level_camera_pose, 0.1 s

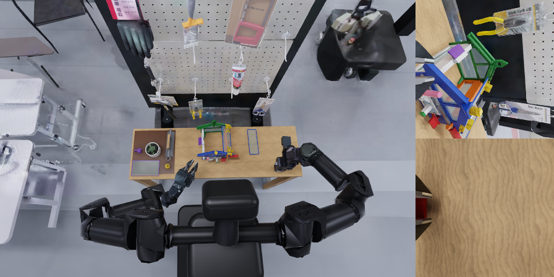R 404 1257 238, 0 99 -12, 100 0 -5, 26. L -73 1150 246, 46 33 82, 87 0 -48, 17. Camera 1354, 0 95 32, 100 0 0
R601814310500599488600500495026 L482788312546533582587500452017

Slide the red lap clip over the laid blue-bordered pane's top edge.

R600809311499599489600500496000 L482788312546533583587500452017
